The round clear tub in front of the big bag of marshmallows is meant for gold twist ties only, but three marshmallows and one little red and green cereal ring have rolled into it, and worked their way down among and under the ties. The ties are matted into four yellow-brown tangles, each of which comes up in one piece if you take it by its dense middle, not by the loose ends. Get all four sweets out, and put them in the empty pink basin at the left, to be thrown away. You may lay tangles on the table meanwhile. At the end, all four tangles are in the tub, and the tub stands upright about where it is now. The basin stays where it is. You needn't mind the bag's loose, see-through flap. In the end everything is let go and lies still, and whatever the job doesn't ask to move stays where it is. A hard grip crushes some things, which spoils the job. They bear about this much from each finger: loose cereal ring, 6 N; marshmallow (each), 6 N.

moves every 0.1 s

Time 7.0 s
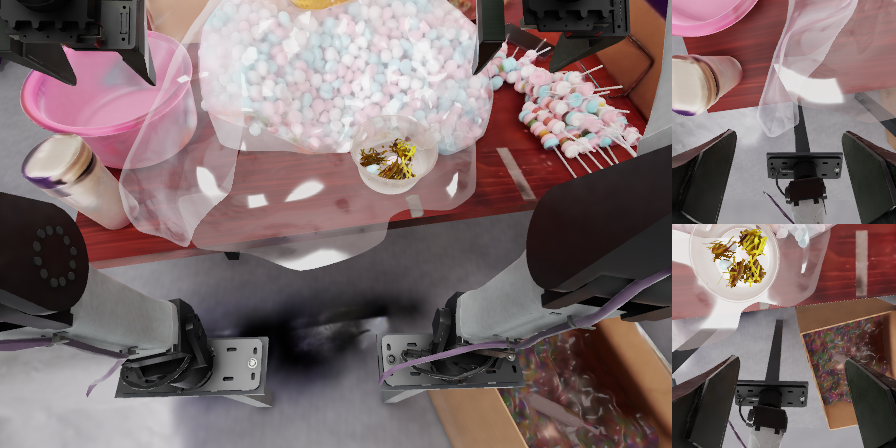C560 R552571344498588548600501503087 L436572339501589545600500499087

R496509506502504501491
R492518512505508501491
R487531521509514502484
R481532530516519502489
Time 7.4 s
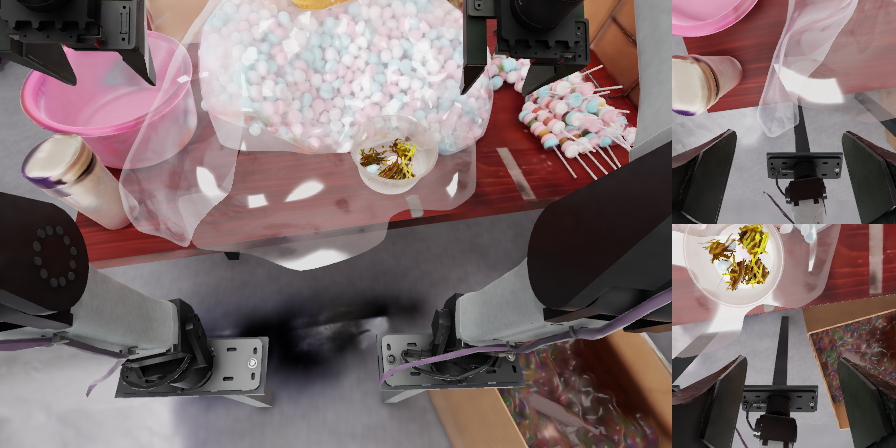C560 R549583345499589545600502497072 L436572339501589545600500499087

R479534540522525502484
R479536549526530503490
R480537555529533503494
R481536558530534504500
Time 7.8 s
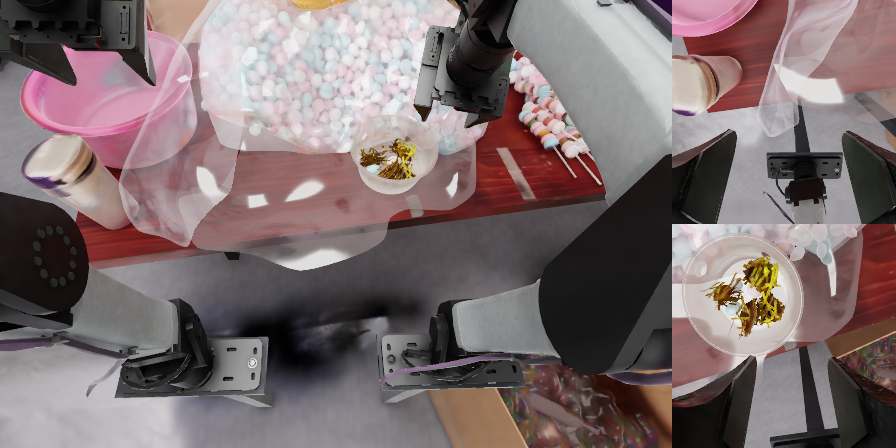C560 R541602353511584554597503477059 L436572339501589545600500499087

R483528557531533504500
R484523556530532504500
R488518549525528504500
R491514541521523504500
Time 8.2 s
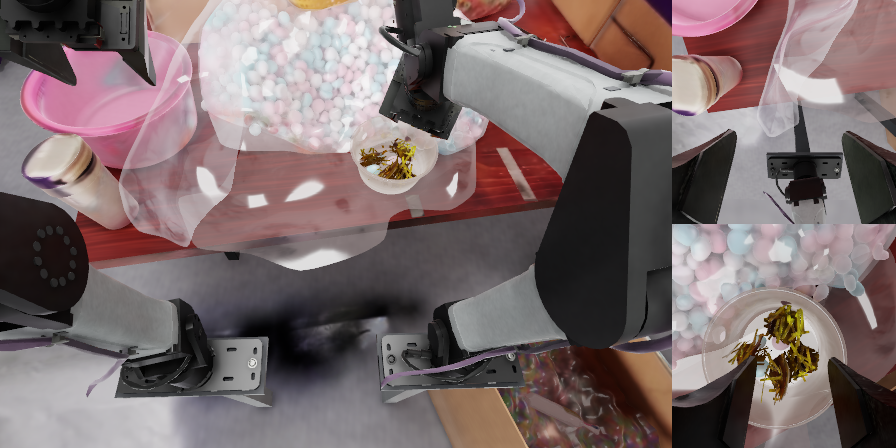C560 R535615365525573564589510455059 L436572339501589545600500499087

R497502529517517503500
R500494520513512502500
R501491513510507501500
R501493508507505501500
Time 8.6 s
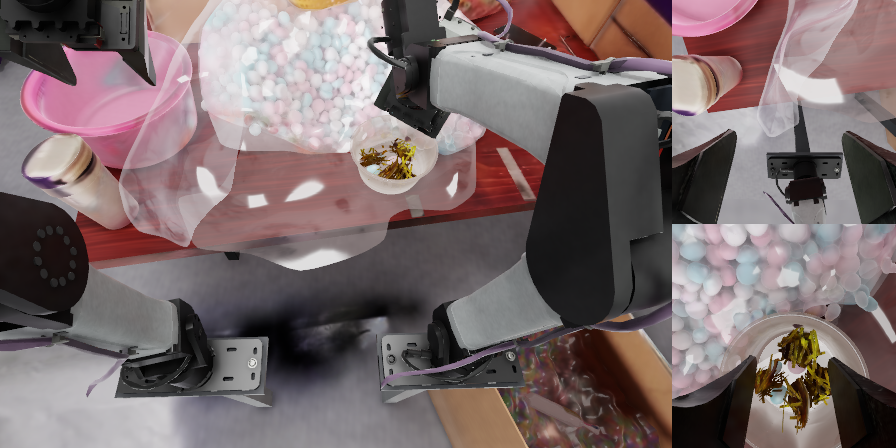C560 R535615370530567568584516448059 L436572339501589545600500499087

R500496505505504500500
R500497504504503500500
R500498503503502500500
R501499502
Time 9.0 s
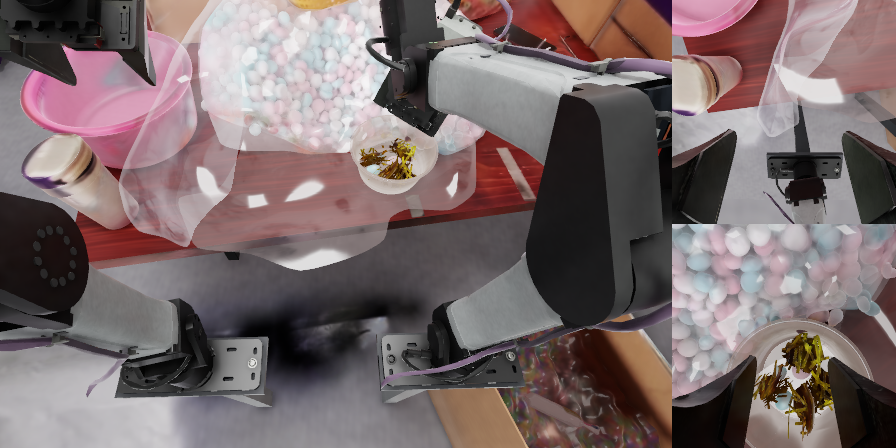C560 R535615371531564570583518446059 L436572339501589545600500499087

hold
hold
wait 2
R499506499497500499500
R498512499495500499500
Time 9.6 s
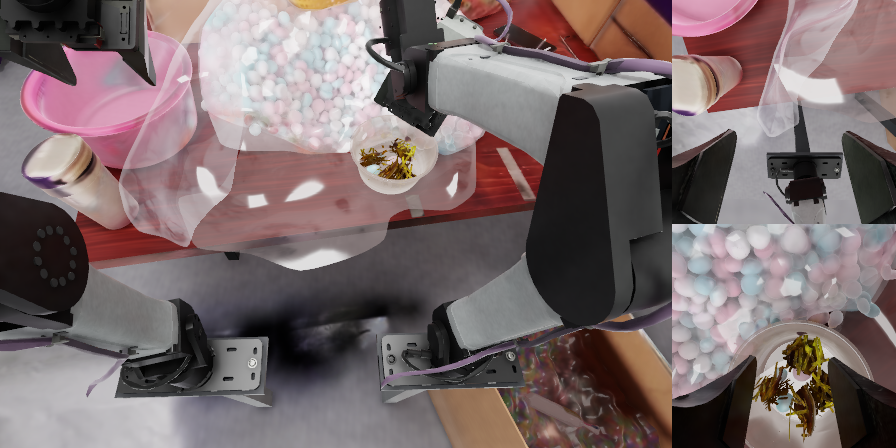C560 R535615371532564570582518446059 L436572339501589545600500499087

R497520499493500498500
R497525500491500498500
R498525499491500498500
R499524499491500498500
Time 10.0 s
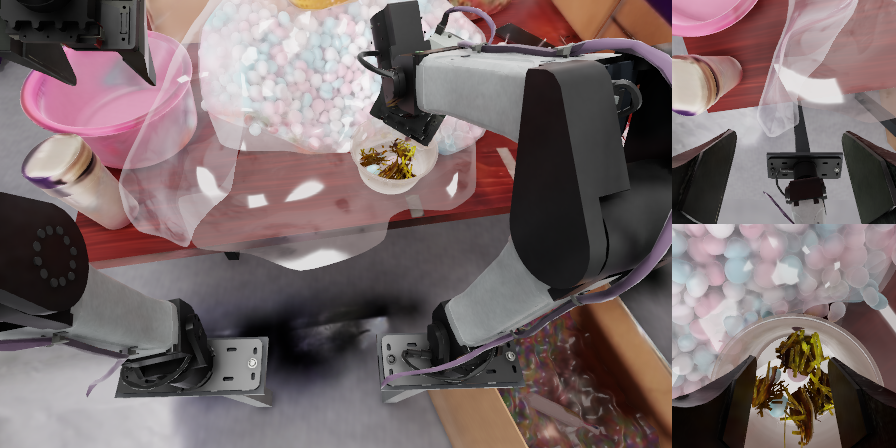C560 R535623371533569564583512445059 L436572339501589545600500499087

R500522500492500498500
R499523500492500497500
R499521500492500498500
R499519501493500498500
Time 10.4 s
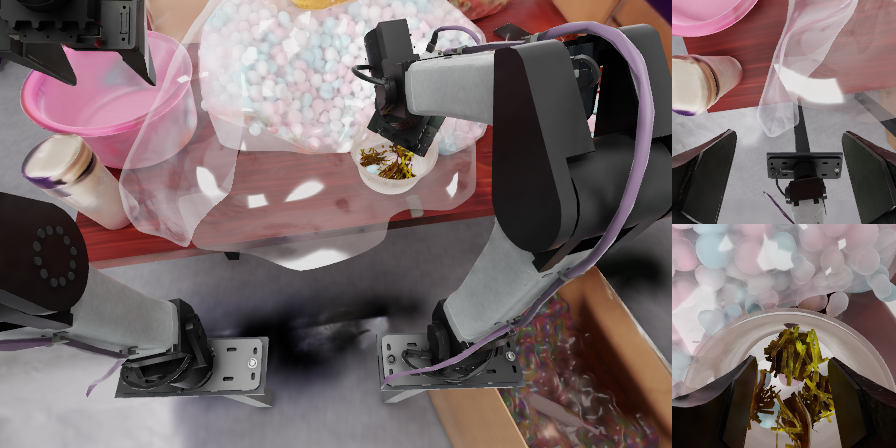C560 R535632370535574558583505444059 L436572339501589545600500499087

R500514502494500498500
R499512503495500499500
R499508504496500499500
R499507504496500499500
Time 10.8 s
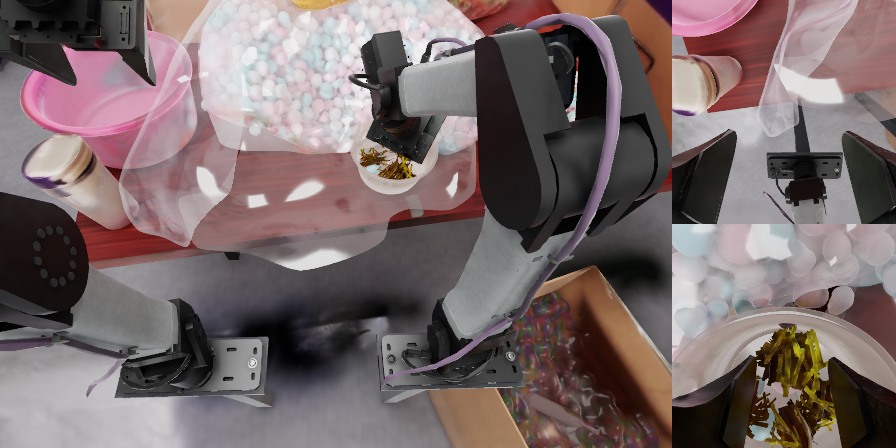C560 R535637369536576554583501444059 L436572339501589545600500499087

R499504504497500499500
R499503504
R499501503
R499499503
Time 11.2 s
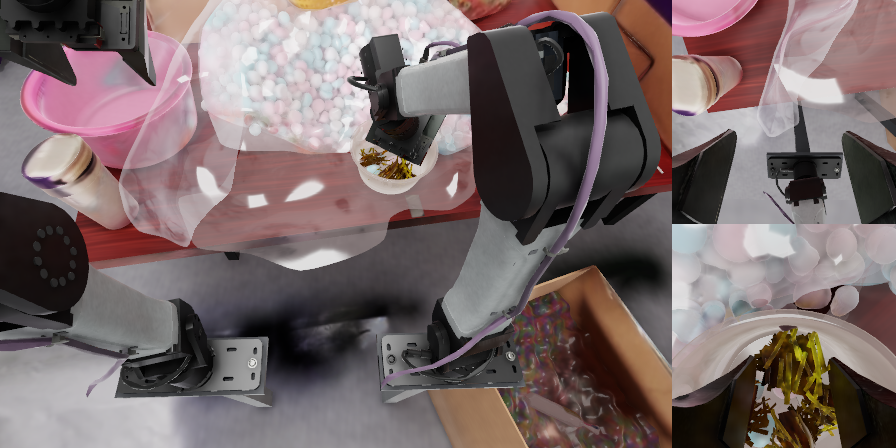C560 R535639370536577553583499444059 L436572339501589545600500499087

R499498504
R499498504
R499498504
R499498504
R500498503
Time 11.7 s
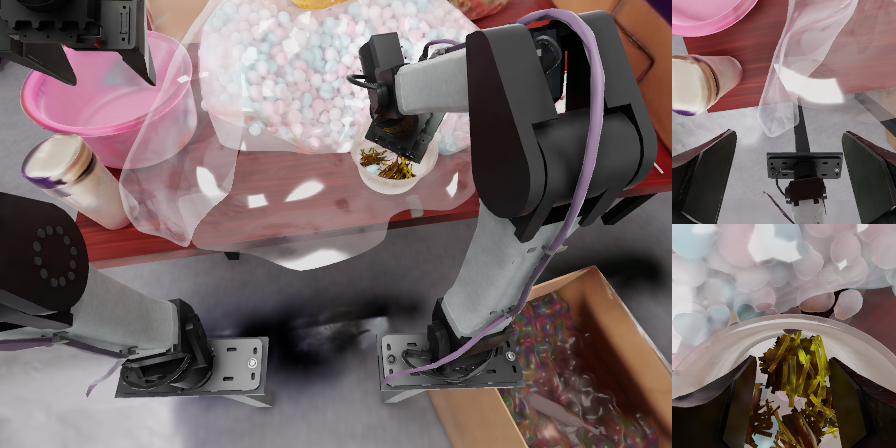C560 R535638371536577553583500444059 L436572339501589545600500499087

R500499500
R501500498
R501501496
R501502496
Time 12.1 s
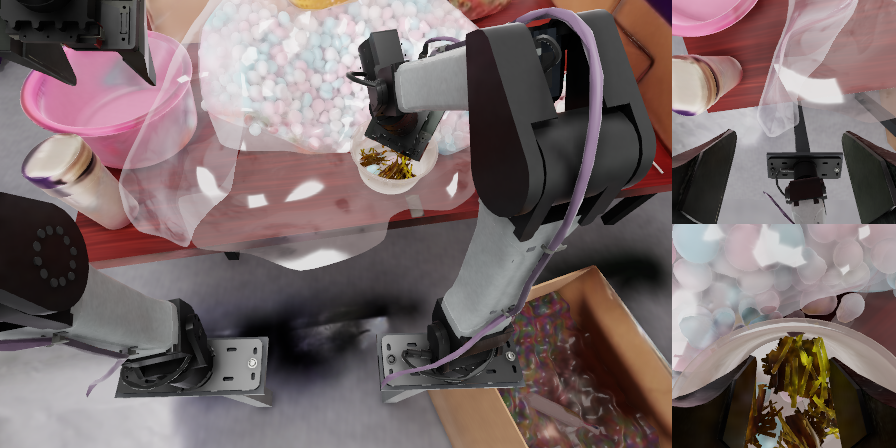C560 R535638371536577553583500444059 L436572339501589545600500499087

R501502497
R501501498
hold
hold
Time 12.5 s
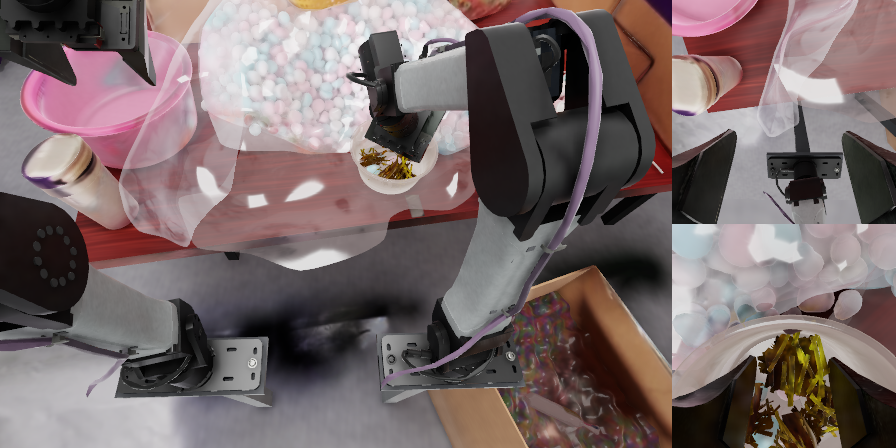C560 R535638370536577552583499444059 L436572339501589545600500499087

R500500500500500500495
R500499500500500500495
R500499500500500500494
R500500500500500500494
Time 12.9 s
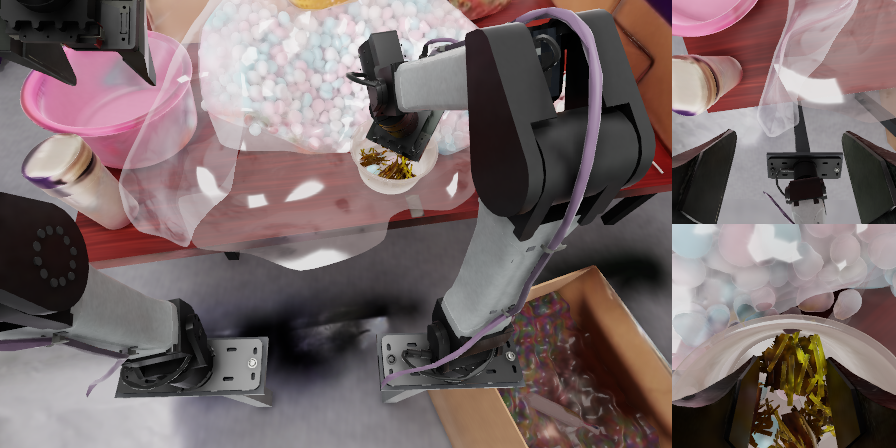C560 R535638370536577552583499444052 L436572339501589545600500499087

R500500500500500500494
R500500500500500500494
R500500500500500500494
R500500500500500500495
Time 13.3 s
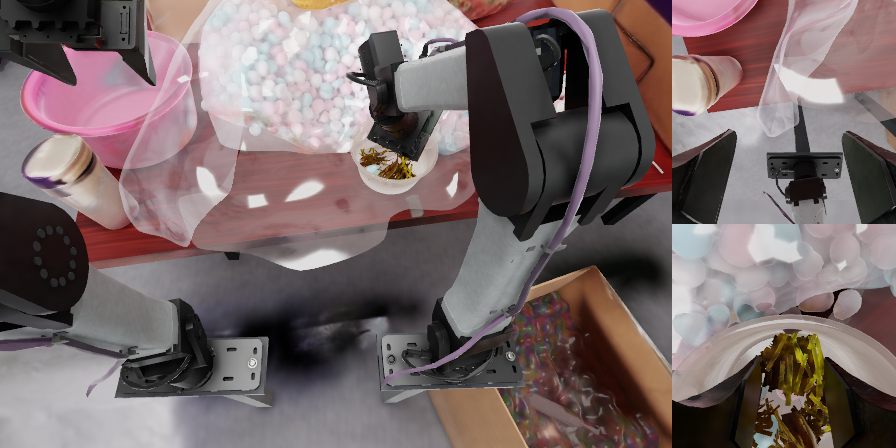C560 R535638370536577552583499444049 L436572339501589545600500499087

R500500500500500500495
R500500500500500500507
hold
hold
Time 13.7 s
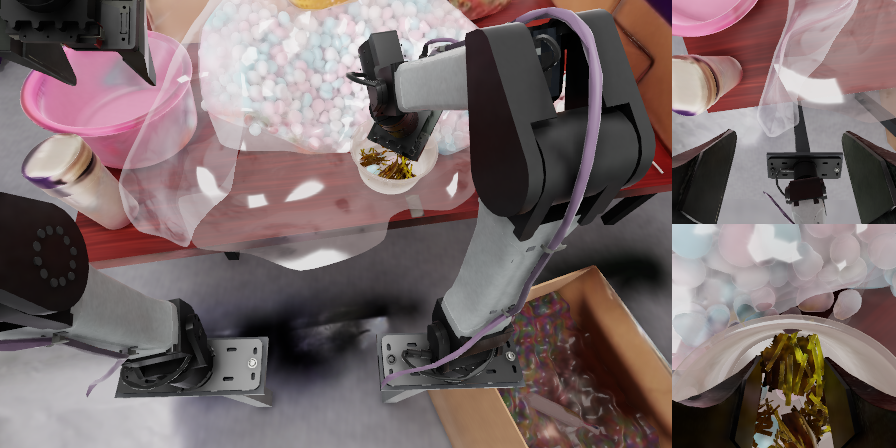C560 R535638370536577552583499444049 L436572339501589545600500499087

hold
R499493501502499501490
R498486501504499501490
R497476501507499502490
R497466501510499503490
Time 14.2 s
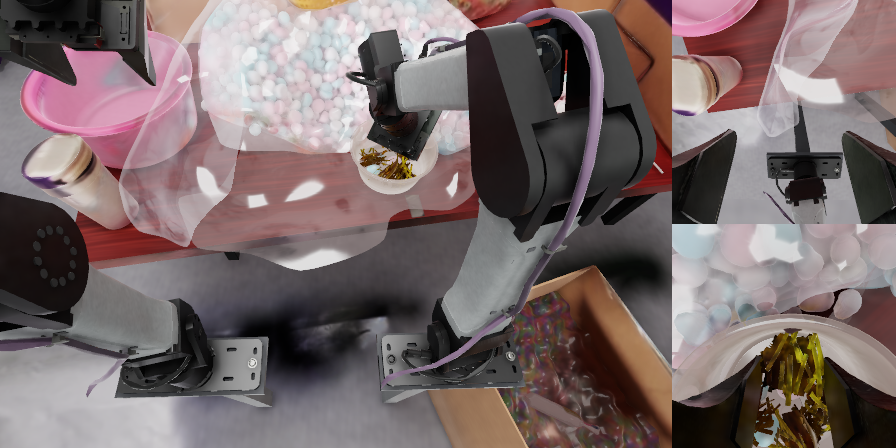C560 R534637371536577553583500444048 L436572339501589545600500499087

R497448499515499505490
R497438496518499506490
R498443493517498505490
R499454491514498504490
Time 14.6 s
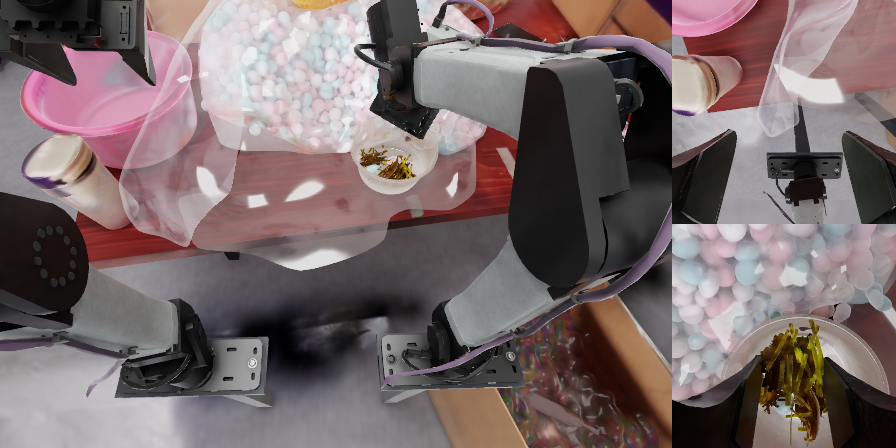C560 R533618372532567567583514446048 L436572339501589545600500499087

R500476491507499502490
R500491493503499501490
R500499493
R500499494
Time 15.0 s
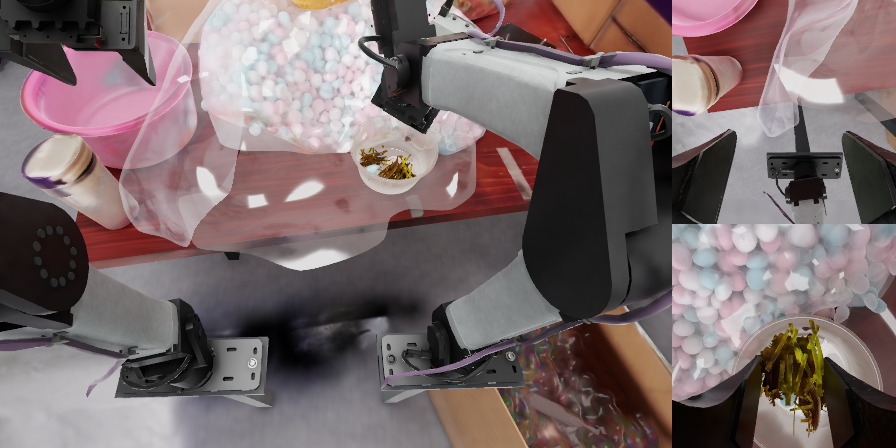C560 R533615371531565569583517447048 L436572339501589545600500499087

R500499494
R501499495
R500497496
R500495499
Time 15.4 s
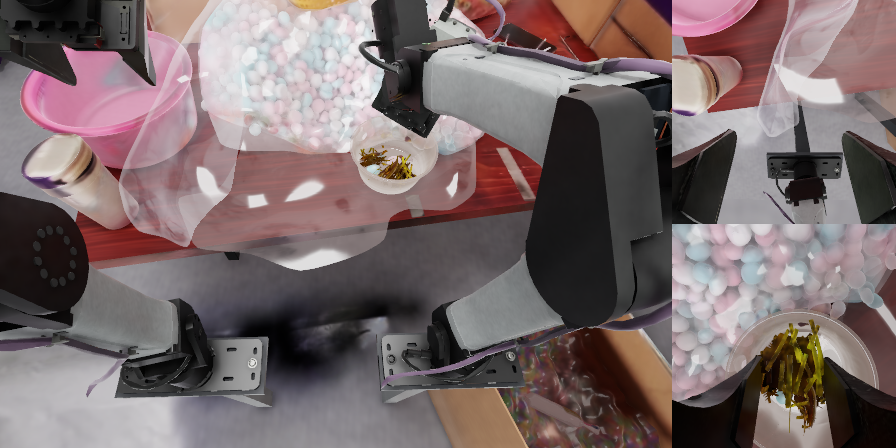C560 R534615370531565569583517447048 L436572339501589545600500499087

R499496501
R499498501
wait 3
R499500502
R499500502
R499500502
R499499502
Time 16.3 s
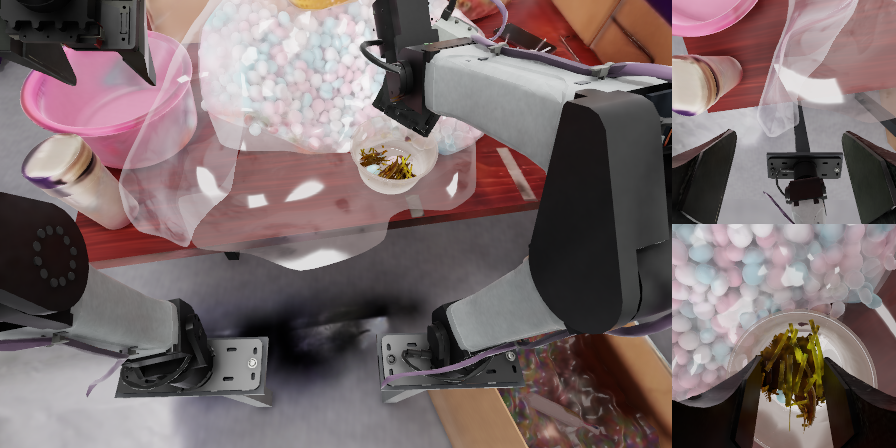C560 R534615370531565570583517447048 L436572339501589545600500499087

R499499502
hold
hold
hold
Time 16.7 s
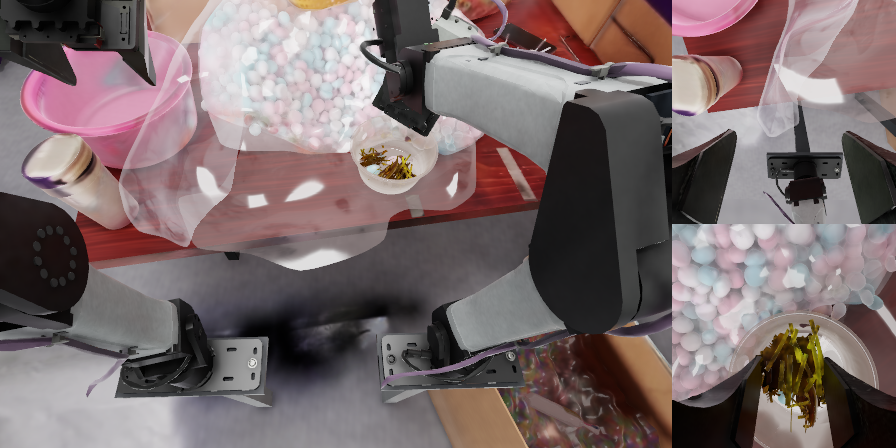C560 R533614370531564570583518447048 L436572339501589545600500499087

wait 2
R511501499497501500504
R523502498494503501500
R542503497489505501500
R558503494484507501500
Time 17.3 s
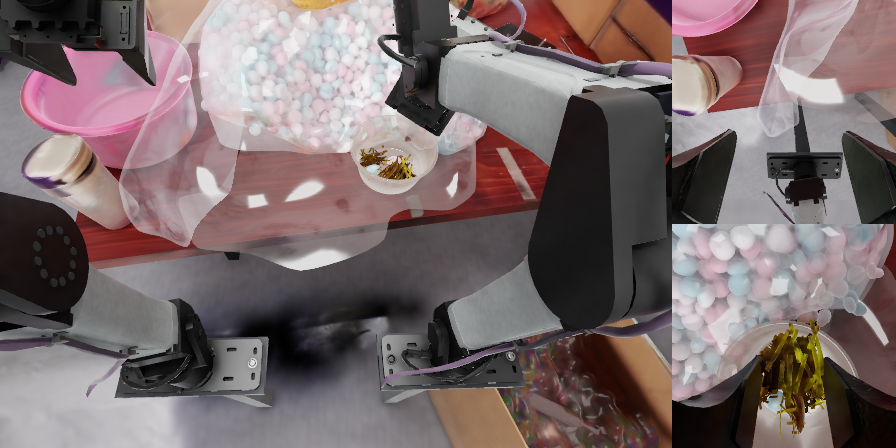C560 R541614370533567566580518443048 L436572339501589545600500499087

R567503493480507502500
R569508490476505503500
R569517485472505504500
R567522482470504505500
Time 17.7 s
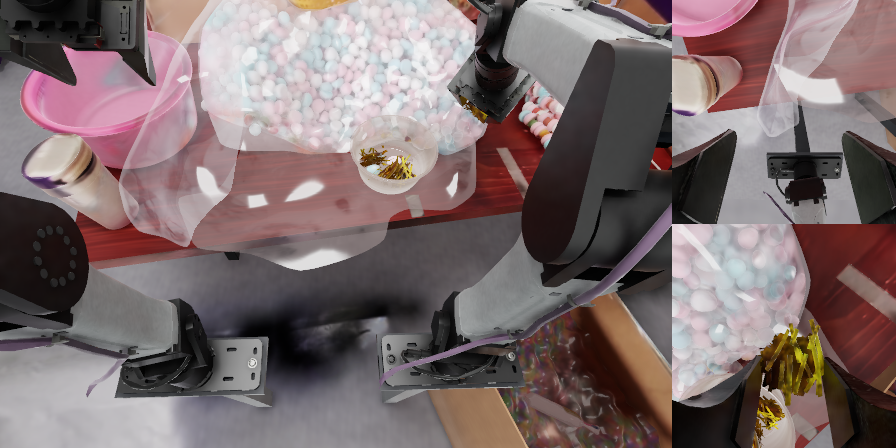C560 R567613370538577551572510431048 L436572339501589545600500499087

R548541482475502505500
R531558483480499504500
R510564483486497503500
R501562490491497503500
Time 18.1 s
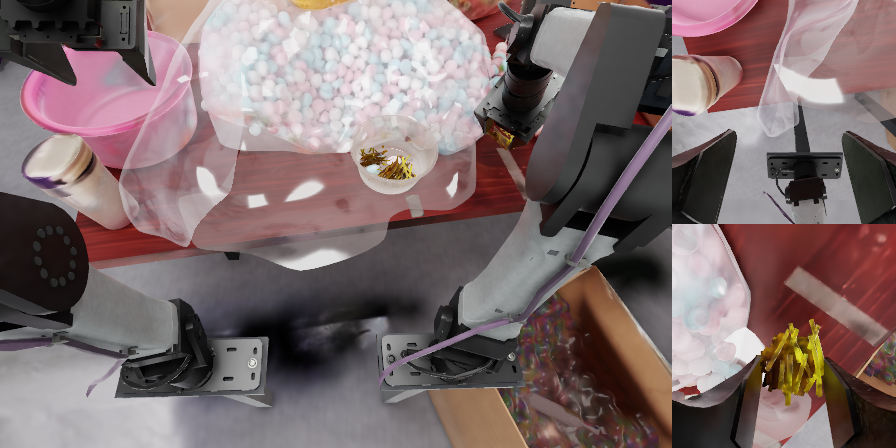C560 R577628365536586536570500428048 L436572339501589545600500499087

R500548498496498502500
R502535504
R502524505
R502519502
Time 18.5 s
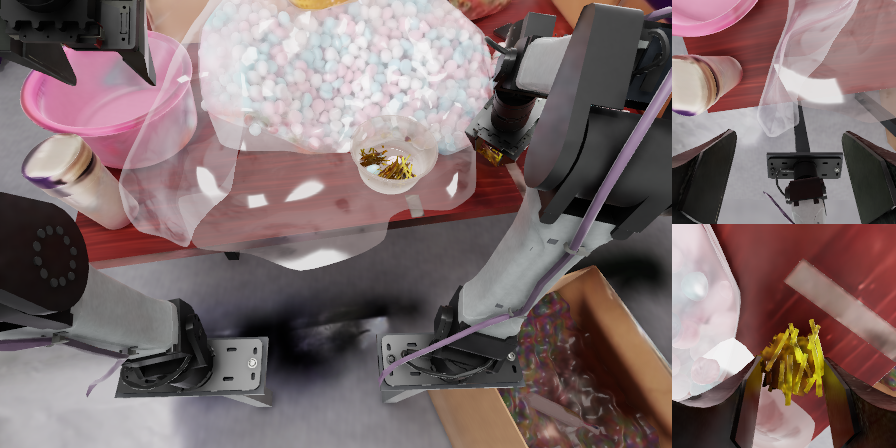C560 R577636365535586536571501429048 L436572339501589545600500499087

R501515500498500500518
R501514498497500501518
R501514496496500501514
R501514494495500501500
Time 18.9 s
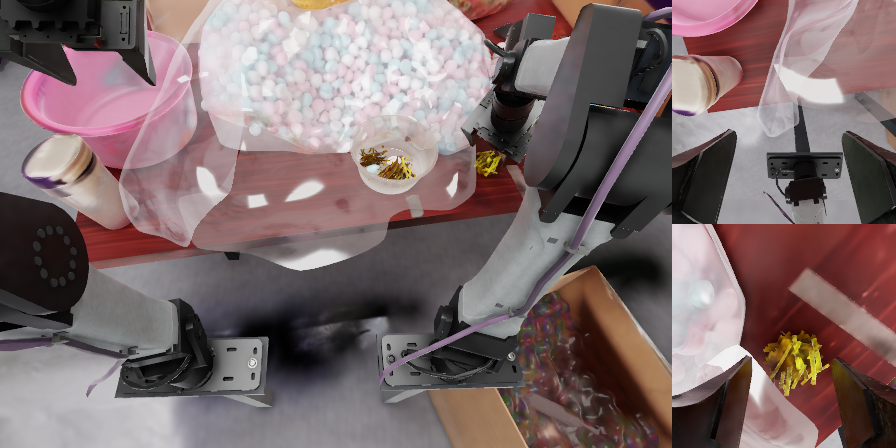C560 R577636367536585538571502429065 L436572339501589545600500499087

R500514494495500501500
R500514493495500501500
R500512494495500501500
R500507495497500501500
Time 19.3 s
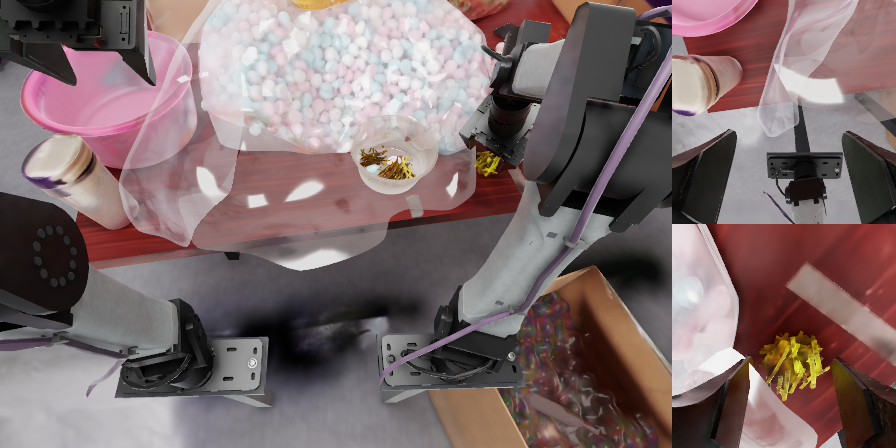C560 R577640366535587535571500430065 L436572339501589545600500499087

R500502497
R500500498
R500500498
R500500498
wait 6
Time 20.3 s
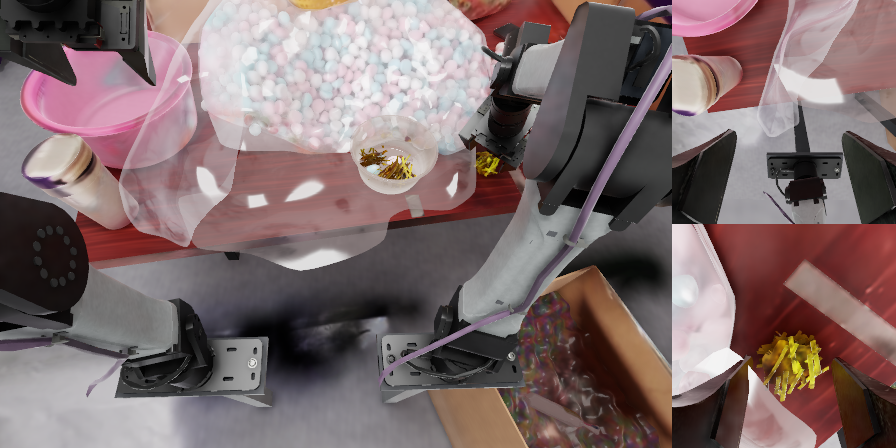C560 R577640365534587535571500430065 L436572339501589545600500499087

hold
hold
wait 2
R501486501504500499500
R501472501508500498500
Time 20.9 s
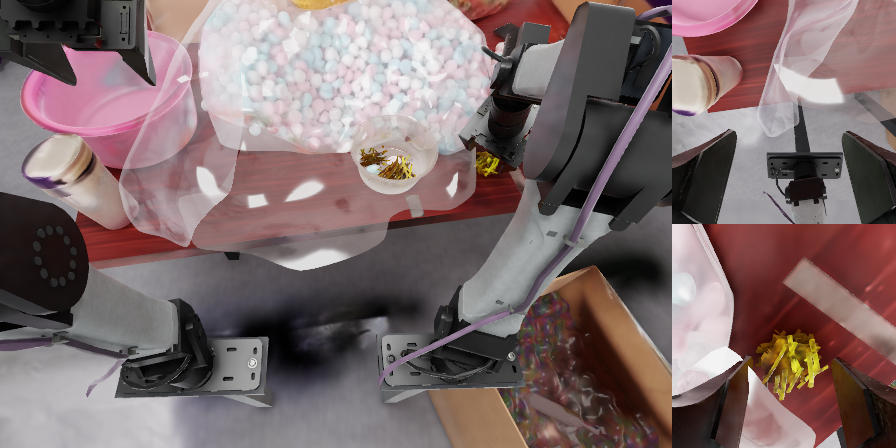C560 R577640365534587534571500430065 L436572339501589545600500499087

R500453502506489496500
R500436502504478495500
R496430502499466494500
R493430502496458494500
